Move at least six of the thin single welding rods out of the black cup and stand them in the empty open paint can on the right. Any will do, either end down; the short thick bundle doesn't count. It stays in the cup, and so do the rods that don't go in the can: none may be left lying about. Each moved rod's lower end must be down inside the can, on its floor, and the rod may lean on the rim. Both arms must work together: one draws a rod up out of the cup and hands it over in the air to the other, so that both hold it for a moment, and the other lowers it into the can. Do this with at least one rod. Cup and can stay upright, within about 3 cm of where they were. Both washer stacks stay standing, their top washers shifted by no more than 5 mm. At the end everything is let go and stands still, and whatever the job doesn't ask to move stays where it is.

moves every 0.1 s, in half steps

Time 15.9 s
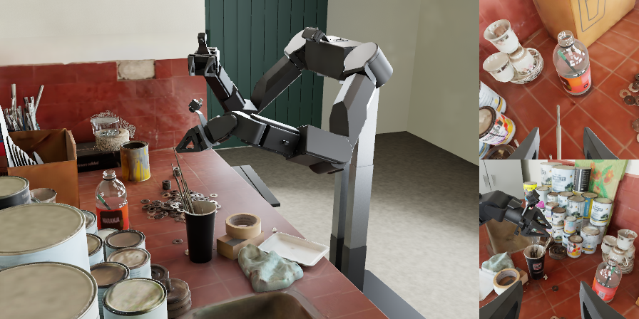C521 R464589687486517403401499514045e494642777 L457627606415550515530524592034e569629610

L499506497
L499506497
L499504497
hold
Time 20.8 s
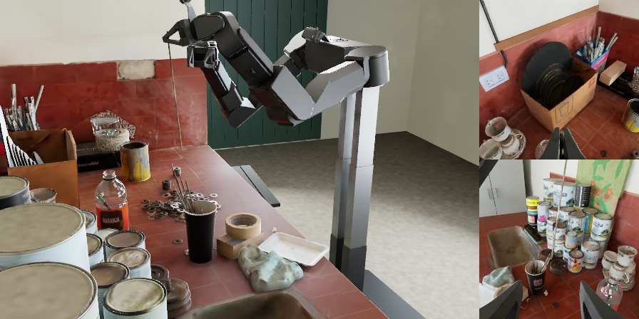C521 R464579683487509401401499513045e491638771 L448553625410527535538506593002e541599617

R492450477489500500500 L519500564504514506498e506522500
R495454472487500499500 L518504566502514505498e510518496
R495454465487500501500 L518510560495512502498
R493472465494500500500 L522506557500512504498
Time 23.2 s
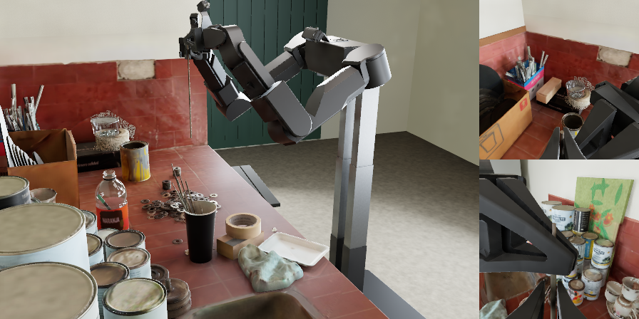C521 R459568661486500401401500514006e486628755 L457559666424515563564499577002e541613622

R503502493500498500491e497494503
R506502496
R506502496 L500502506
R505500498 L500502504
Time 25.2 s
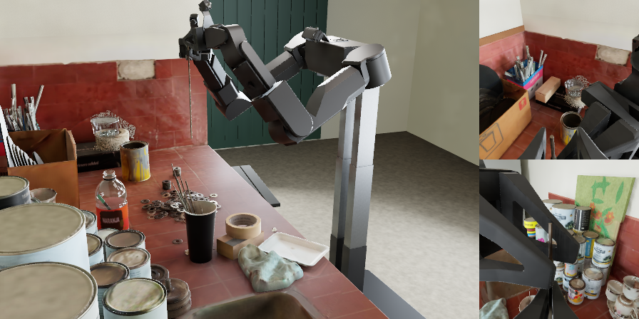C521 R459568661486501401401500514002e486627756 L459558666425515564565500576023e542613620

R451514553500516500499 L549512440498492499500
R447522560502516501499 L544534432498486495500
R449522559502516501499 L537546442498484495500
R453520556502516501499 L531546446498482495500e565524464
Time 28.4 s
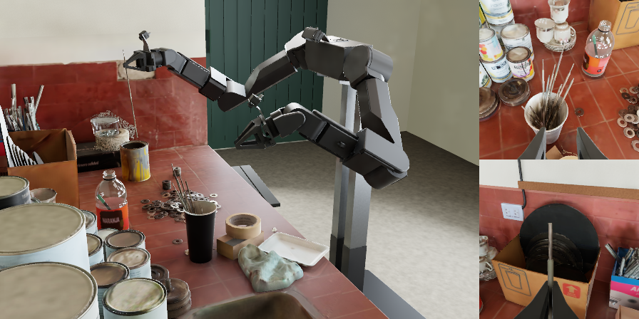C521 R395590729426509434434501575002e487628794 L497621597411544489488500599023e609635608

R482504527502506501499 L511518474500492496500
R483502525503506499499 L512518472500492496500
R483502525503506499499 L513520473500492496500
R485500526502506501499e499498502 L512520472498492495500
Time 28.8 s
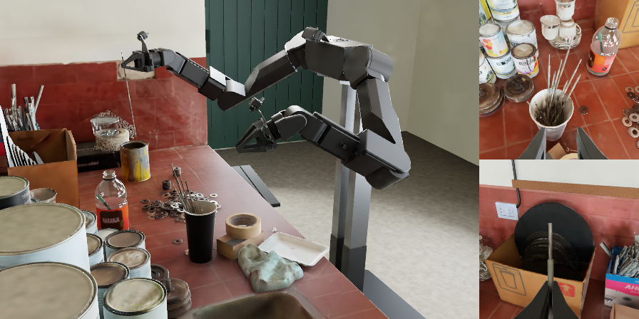C521 R392591732424509436436500576002e486627795 L498623595412545486485500599023e610636608

R489502521e502500501 L509516478498494495500
R493500512 L508510482
R495504507 L507508483
R495504507 L506510485
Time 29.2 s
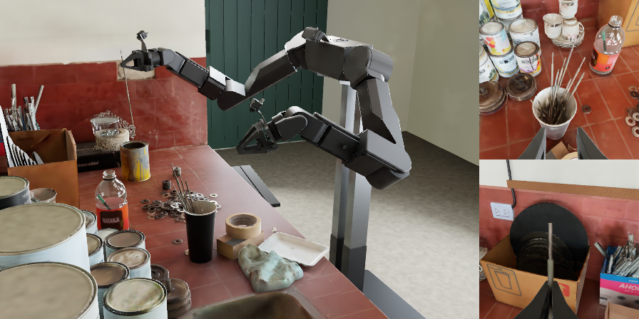C521 R391591734423509437437500577002e487627795 L498623594412545485484500599023e611636608

R496504505 L506510485
R498502506 L506510485
R498502504 L505506489
L502504494
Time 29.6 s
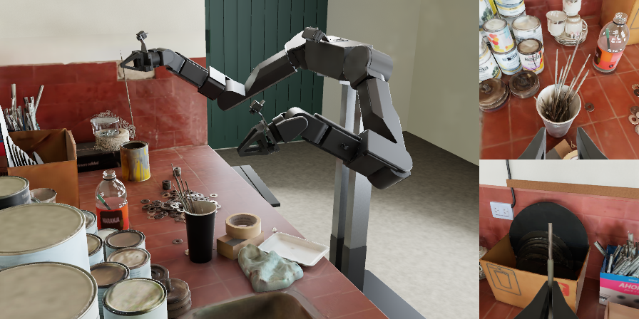C521 R391591734423509437437500577002e487627795 L499624592413546484483501598023e611635608

hold
hold
hold
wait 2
R498524499 L476502501496506498505
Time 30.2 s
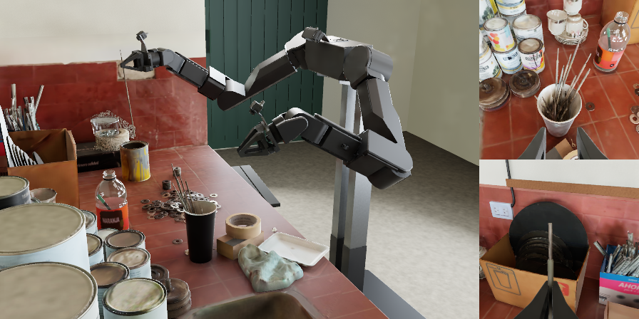C521 R391591734423509437437500578002e487628795 L499625592413547484483501599024e611635607

R498550499 L452504501493512497505
R496576498502500494499 L436502501493514497500
R495590496504500491499 L433492500493514501500
R489580489505500489499 L432502506494514500500
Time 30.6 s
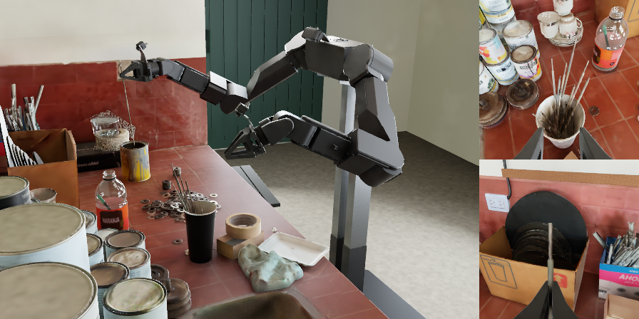C521 R389602735422510438438500578002e489631796 L489627591413548489492509599027e603632605

R485572483507500488499 L431506508494514498500
R482570477510498487499 L430502507494514498500
R484572467511496485499 L430500505494512500500
R482564466508498486499 L430500507494514500500
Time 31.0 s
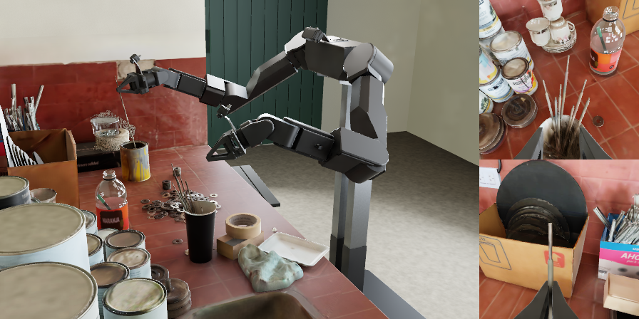C521 R385615733423521440439501579002e488630795 L476628592413549494503516599027e592629604

R482560466508498486499 L431504510494514498500
R483558469510498487499 L437504506496510498500
R486552472507498490499 L445506507498508499500
R489542476506496492499 L456506507498506499500
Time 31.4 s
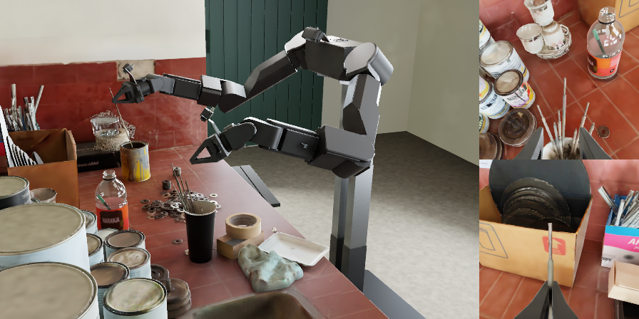C521 R381625730425529441439501579002e486628791 L466631592414551498509519598027e582626604

R495528481505498493499 L470500509
R497520481504498495499 L475498509
R499518478503496497499 L472498510
R498520480504498495499 L470496514
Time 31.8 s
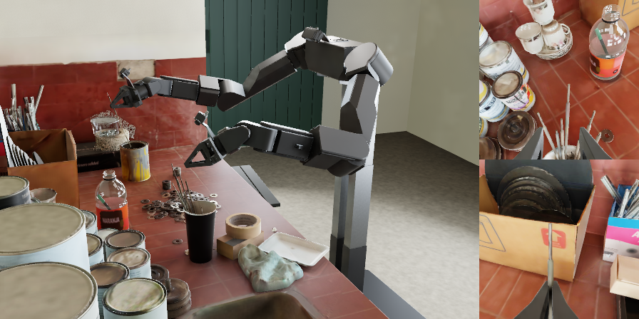C521 R380628730426532441438501579002e485626790 L463632591414551498509520598027e579625604

R498520480504498495499 L474494515
R499516478 L476494511
R498516480502498496499 L476494511
R500518480 L475494513
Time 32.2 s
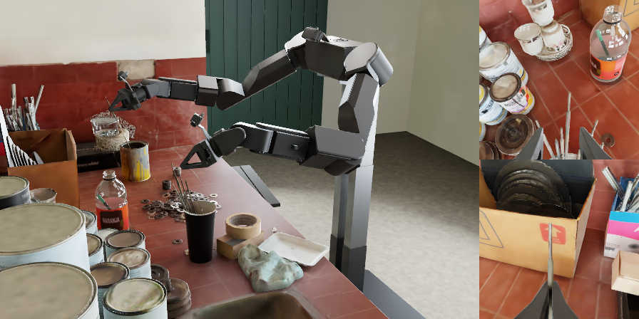C521 R378631729426534442439502579002e484625789 L460634591414551498509519598027e577625605

R501514481503498497499 L479494515
R503510484 L483490515
R503502482 L487488514
R505500483 L488486512
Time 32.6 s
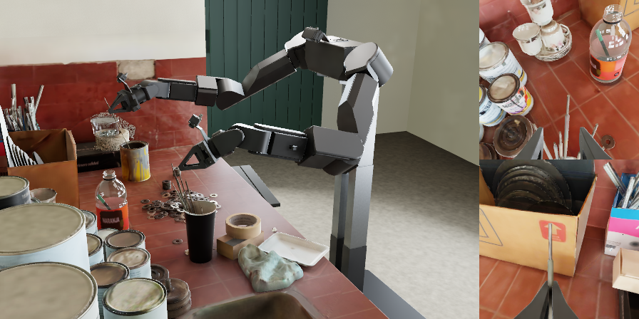C521 R378633729426536442439502579002e483624788 L460635591414551498509519598027e576625605

R505500483 L487486514
R505500483 L488486512
R504498486 L491490511
R502496494 L495496507
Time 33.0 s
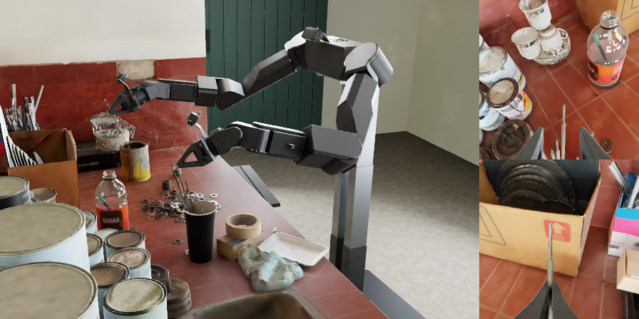C521 R378633727427536442438502579002e483624787 L458633593414550499510519598027e575625606

R501496498 L497498503
L497496501
hold
hold
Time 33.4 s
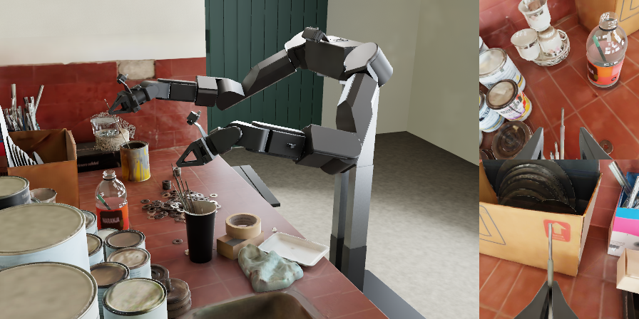C521 R378633727427536442438502579002e483624787 L458633593414550499511519598027e574624606

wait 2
L489506500
L476514501
L471518503
L473520502
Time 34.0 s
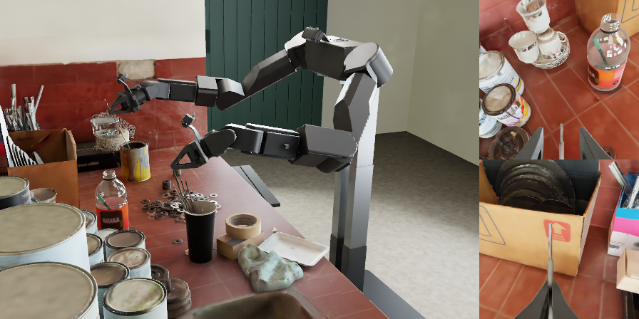C521 R378633727427536442438502579002e483624787 L454635593413550500511520597027e571624607

R500498500500498500521 L486512496501500498473
R500500500500498500521 L497506497501500498473
R498500504500500500515 L502500496500498500487
R498502504
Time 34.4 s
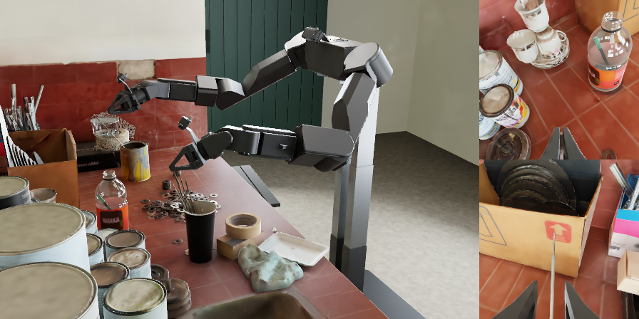C521 R379633726427536441438501578021e483624787 L452636593414550500511519598002e569623607

R498504504
R498502504
hold
R518484519 L499490502501500503498
R536468533 L494478504500500506498
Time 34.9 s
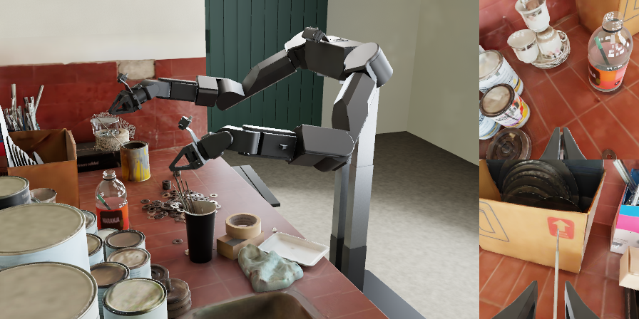C521 R381632726429539441437502578021e484625788 L452636593413550499510519598002e569623607

R542454535498500506500 L493474506499500508498
R549438538495498507525 L487440514500502506498
R563424525492494508525 L481408518
R568416494490486513513 L475370522502502510498
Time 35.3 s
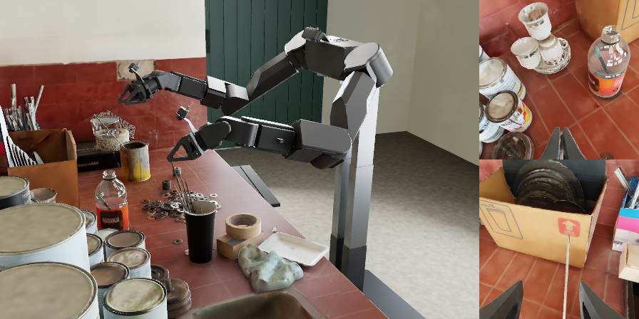C521 R392623730431536437434504575045e489632795 L450627594413550499510519598002e566620607

R569420470490480513500 L479362524504502510498
R566426461491478511500 L485370524504502510498
R568430457489478511500 L486376522504502510498
R567434459488480508500 L493374517506502511498
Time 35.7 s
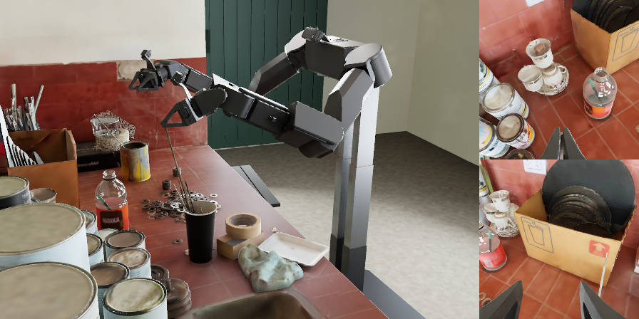C521 R404609723439529426423504564046e490633795 L447604598412547501510516598002e560613607

R570436453488478508500 L497370512508502512498
R570436447487476510500 L503372503507502514498
R568434451487478510500 L505374498508500516498e477464503
R568432452488478508500 L507380494511500515498e476464505
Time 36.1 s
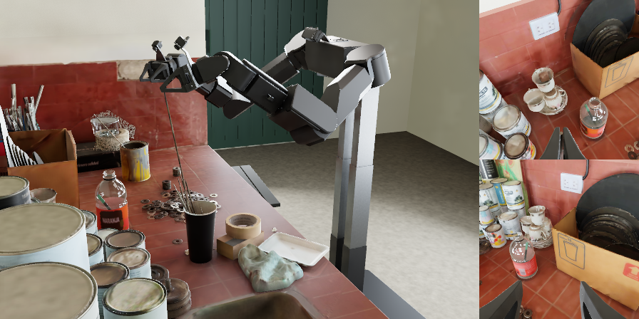C521 R418599713451522415414505551046e490635792 L448580599408539503509512599002e556605606

R570424451487478510500 L506382496513500516498
R543444470492488510500 L504428495509500510498
R520472489495494507500 L502472496
R504494500
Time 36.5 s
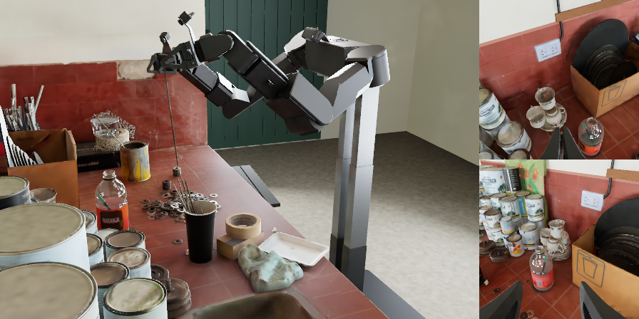C521 R424591708458516411410503543046e489634789 L449566598406533504508510599002e554599607

L499506497
hold
R503498503
hold
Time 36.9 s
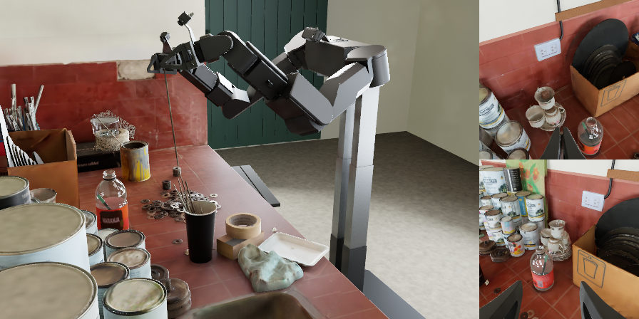C521 R424591708458516411410503543046e489634789 L449566598406533505508509599002e554599607

hold
hold
hold
hold
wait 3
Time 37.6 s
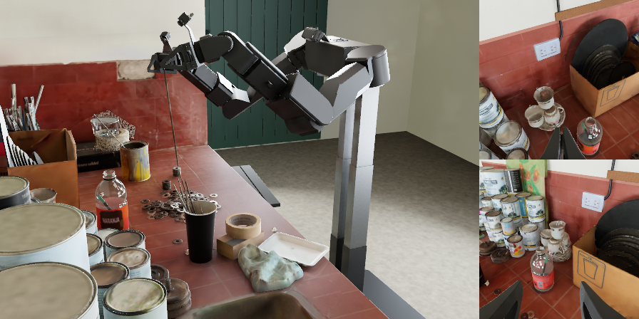C521 R425591708458516411410503543046e490634789 L449566598406533505508509599002e554600607

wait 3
R518494484497496501500 L505502528502508501498
R537488468497492501500 L508504558504516502498
R551486456495488502500 L509500576500520504498
R554486453494486504500 L512492581500520506498
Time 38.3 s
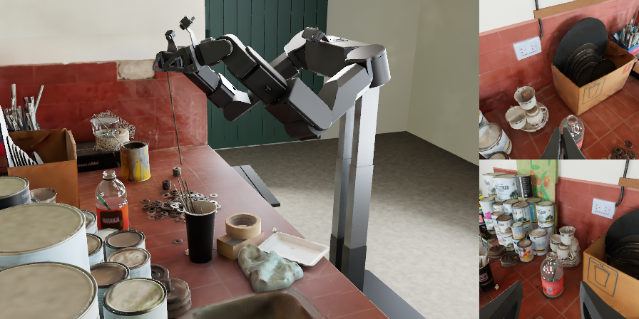C521 R431588703462512408408503538046e490636786 L450569608407533516519504598002e553604608

R552490454497488503500 L513488577499520508498
R552492453498488504500 L514492575500520506498
R558490450498486506500 L514496575500518504498
R556492450497486503500 L515494578501518507498
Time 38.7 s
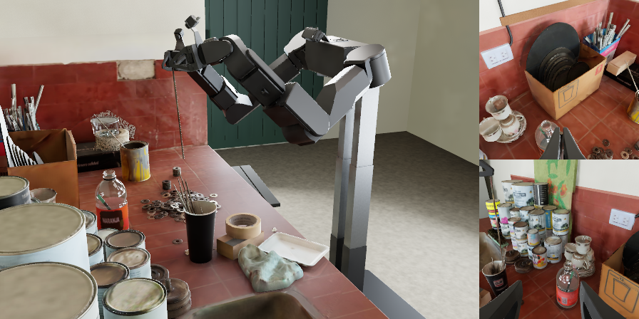C521 R440585696469508405405502531046e491638781 L452569622409530529531503595002e552609611

R555494452497486503500 L515494578501520507498
R556492450497486503500 L516496576501520507498
R555492452498486504500 L517494574501520507498
R558490450498486504500 L516496576500520506498
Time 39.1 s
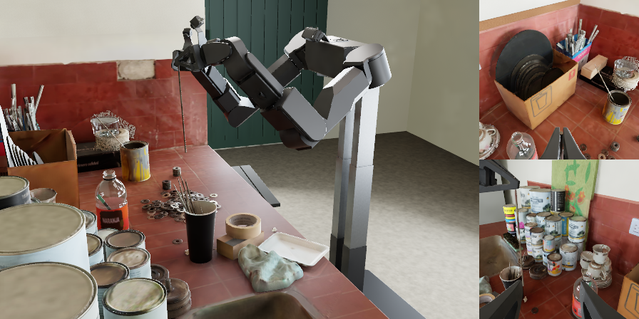C521 R450583688477504403403501523046e492640776 L454570636413526542544500590002e550614614

R556490450497486503500 L516496576500518506498
R556490450497486503500 L517496579501520507498
R547494444498486504500 L517500579500520504498
R539494438498488504500 L516500576500520504498e494506510
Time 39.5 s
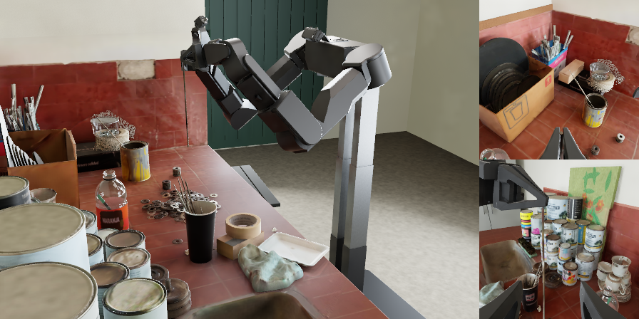C521 R459581680485500401401500515046e493640770 L456570650419522555556499583002e548617618

R523498436499494502500 L515498578500520506498e494504508
R507498438 L511504566498516504498
R498502449 L511502552500512504498
R493504456 L508500538498506504498
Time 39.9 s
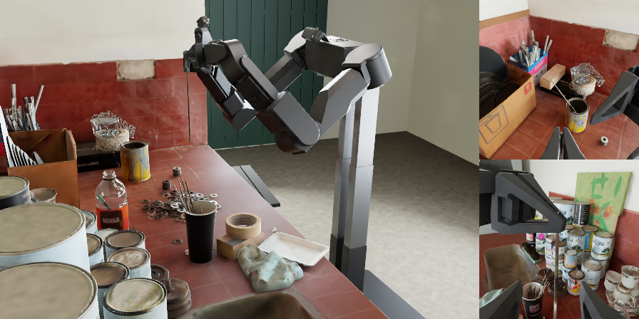C521 R462580672487499401401499513046e493639764 L458571660424520562563499578002e546619620

R493506460 L508498527
R495506461 L508496523
R495506465 L507498520
R495504472 L506500518
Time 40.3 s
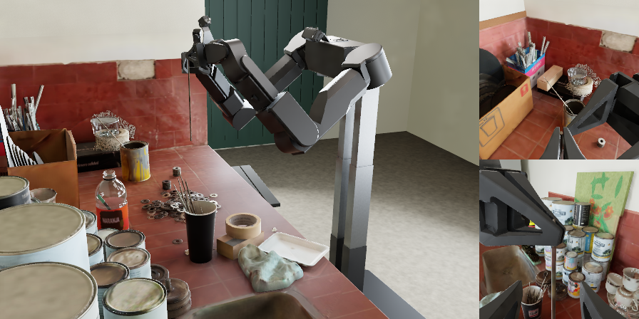C521 R461580666487499401401499513046e492638760 L458571663425519563564499577002e546619621

R496504474 L503500512
R496504472 L504500510e504492491
R497504471 L502500510e504490491
R497504471 L507500505
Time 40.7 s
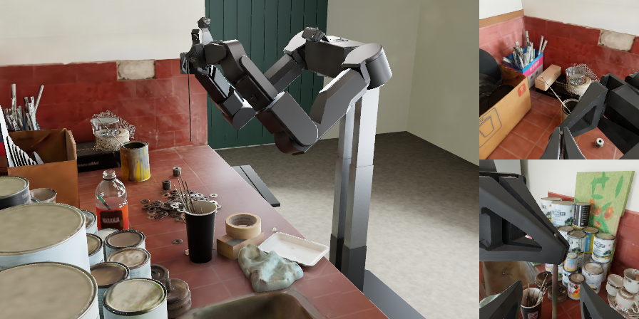C521 R460580663486499401401500514046e492637758 L458572665425520563564499577002e545619621

R499506478504498500460 L507494499
R498506484504498500460 L505494498
R498504488504500500470 L502496501
R498504488504500500491
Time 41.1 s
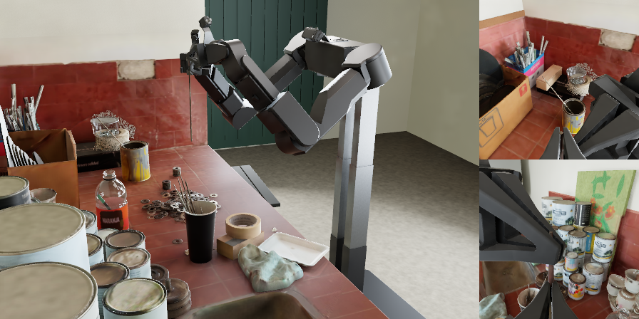C521 R460580662487499401401499513002e491637758 L459571665425520563564500577002e546619620

R498502488
R498502488
R499502491
R500502494 L500500504
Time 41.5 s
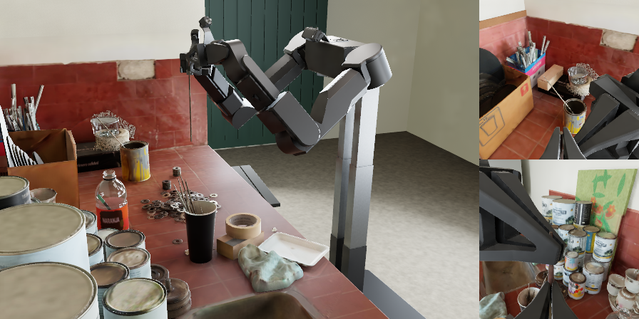C521 R460580662487500401401499513002e491636758 L459571664424520562563500577002e546619620

R500502496 L500500506
R500502496 L500500504
L500500504
L500500504
L500500506
L500500506
L500500506
L500500506
L500500506
L500500506
L500500506
L500500506
L500500506500502500522
L500500506500502500522
L500500504500500500516
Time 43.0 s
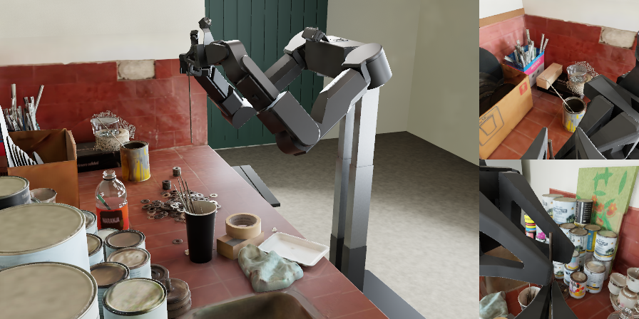C521 R460581660487501401401500513002e491636757 L459572665425521563564500577022e546619620

R500496504 L500496496
R500496506 L500496494
R500496506 L499496493
R500496506 L499498493
R479502524500506500499 L519502475
R462508543500512500499 L539504458
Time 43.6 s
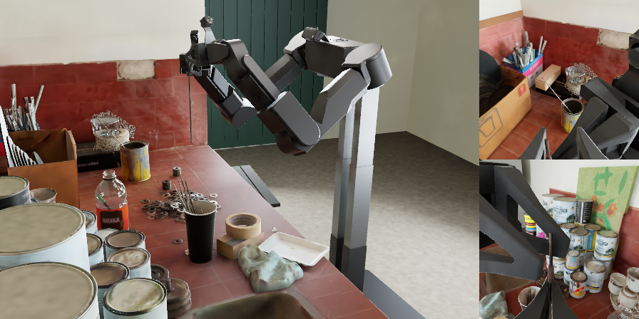C521 R459581661487501401401500513002e491636758 L461571664425520563565500576023e548619619

R449512559500516500499 L547512444498494499500
R442514567499518497499 L545528439497488497500
R448518563499518497499 L537538448498486495500
R454514559501516498499 L534542451498484495500
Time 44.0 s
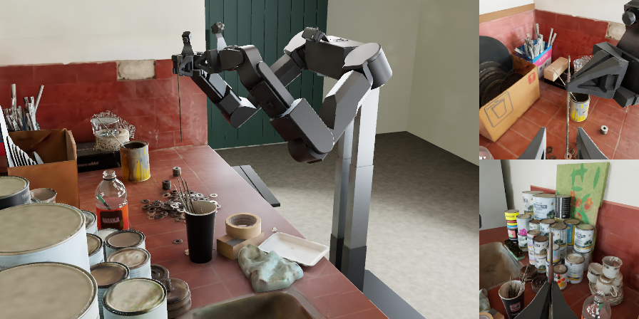C521 R449584671476502403403500524002e491637765 L468576653421522557559499581023e557623614

R453514560501516498499 L531544448498482495500e563520474
R449512563498516499499 L531546448497480492500e565516473
R450516562499516497499 L530548445495480491500
R448518561501516498499 L530546454496484494500
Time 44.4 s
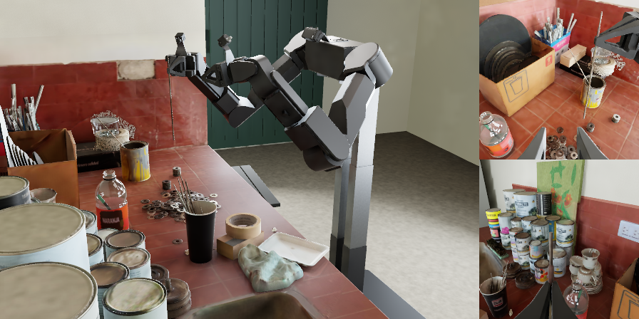C521 R441585680468502405405501532002e491638770 L473583644416526548549498587023e567627610

R448516561501516498499 L527546451498482495500
R446520562502518496499 L528546449496480494500
R444526561502518494499 L530546450496482494500
R444528561500516494499 L532544450498482495500
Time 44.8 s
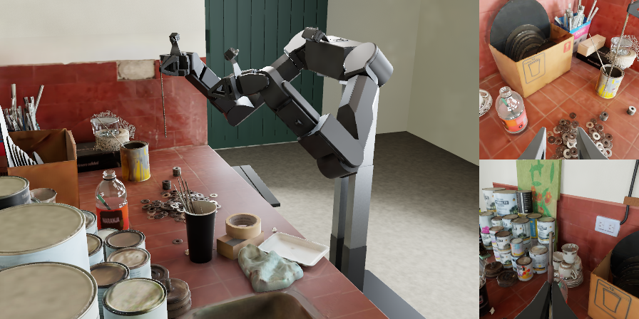C521 R432587691458502409409501542002e491638777 L478593634411530535536497593023e579631608

R441526562500518496499 L530546445496480494500
R441528564502518494499 L530546450496482494500
R444528561502516494499 L530544450497482492500
R442526565500518496499 L530544450497482492500
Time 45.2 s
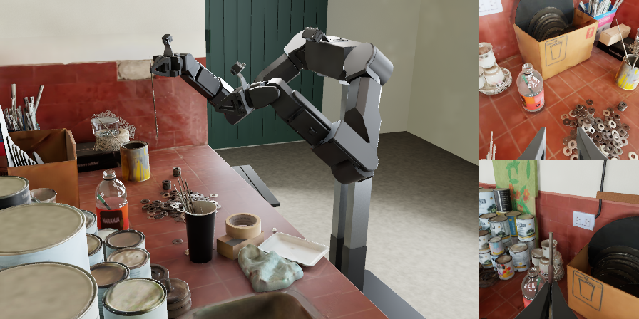C521 R422589701448503414414501552002e491638782 L483602624409535523524497597023e588635608

R444526566500518494499 L528542449496482494500
R445530564502518494499 L531546448498482495500
R443526563502518494499 L531546448499482493500
R445526564500516494499 L531546448497482492500
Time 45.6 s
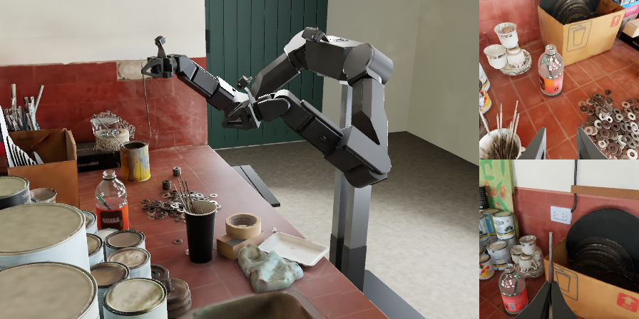C521 R413592711440505420420502560002e491637787 L488611614408538512511497599023e598637608

R444524566500518496499 L528542449496482494500
R443524567502518496499 L530546450497482492500
R445522564500516496499 L530548450497482492500
R444522566500518494499 L531546448497480492500
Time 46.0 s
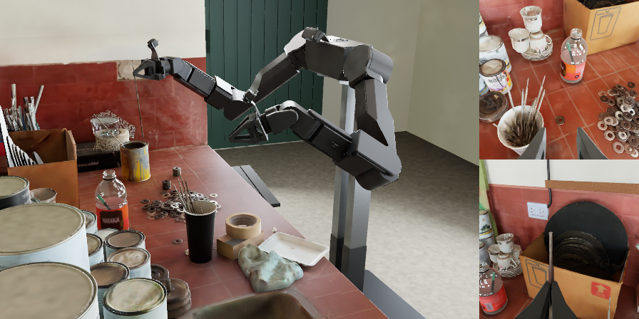C521 R404596721432506427427503568002e491636791 L493620605409542500499498600023e605638609

R448516561502516496499 L528542449499482493500
R458508554501514498499 L524536458499486493500
R462508549499512497499 L522532459499486493500
R477504534499508497499 L514522471500492496500
